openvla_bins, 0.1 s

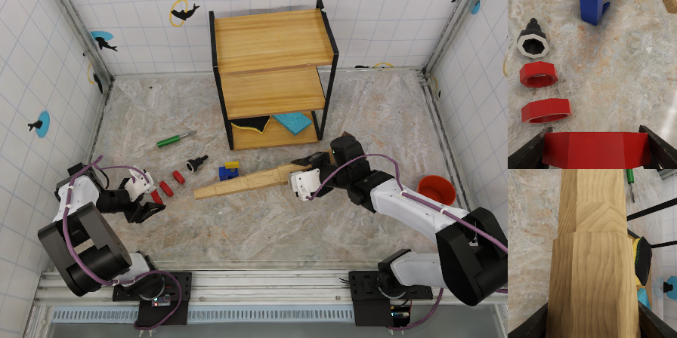R 116 8 938, -67 -8 74, -19 -94 -27, 53. L -265 81 953, 65 2 76, 51 73 -45, 61. Camera 951, -4 -49 -87

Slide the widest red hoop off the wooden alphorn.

129 131 128 121 130 128 110 123 127 131 130 124 123 144
